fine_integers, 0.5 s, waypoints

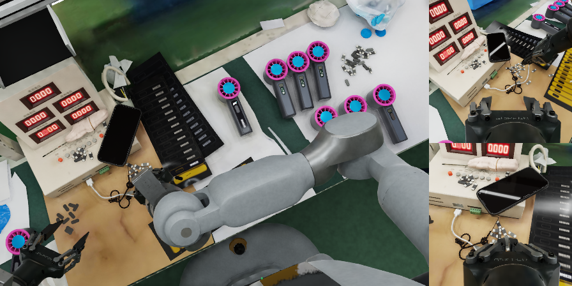R 387 174 48, 54 19 -82, 34 -94 1, 8. L 307 342 145, 48 -47 -74, -71 -71 0, 61. Camera 173 73 1010, 22 -9 -97, -37 -93 0
38736,17428,4775,-28675,-5076,-9028,752,30662,34187,14454,24950,-10293,9611,6117

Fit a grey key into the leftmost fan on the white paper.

34674,-464,8101,-28778,-4424,-9234,384,30650,34169,14437,24960,-10293,9622,6136
